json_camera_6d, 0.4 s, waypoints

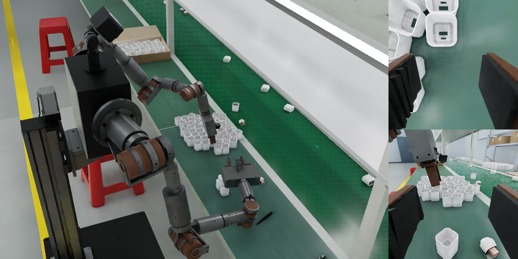R 176 134 1917, -14 -56 82, 99 -8 12, 50. L 84 42 2140, 21 81 54, 20 51 -84, 42. Camera 1342, 0 -83 -56
{"right": {"position": [0.176, 0.134, 1.917], "rotation": [-0.002, -0.826, -0.563, 0.990, -0.081, 0.115], "gripper": 0.050}, "left": {"position": [0.084, 0.042, 2.140], "rotation": [0.957, -0.286, 0.053, 0.199, 0.510, -0.837], "gripper": 0.042}}

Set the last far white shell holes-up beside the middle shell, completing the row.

{"right": {"position": [0.175, 0.134, 1.917], "rotation": [-0.003, -0.827, -0.563, 0.990, -0.082, 0.115], "gripper": 0.050}, "left": {"position": [0.079, 0.087, 2.175], "rotation": [0.957, -0.285, 0.051, 0.206, 0.546, -0.812], "gripper": 0.043}}
